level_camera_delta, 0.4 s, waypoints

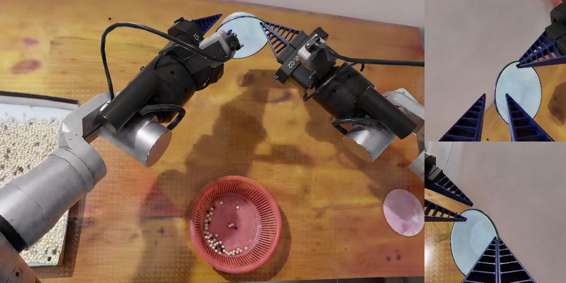R 207 512 424, -73 4 68, 59 -47 66, 3. L 126 514 412, 59 5 80, 68 50 -53, 33. Camera 699, 19 93 33, 98 -20 0

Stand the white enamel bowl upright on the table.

R500500500501500500497 L506500507500500500499
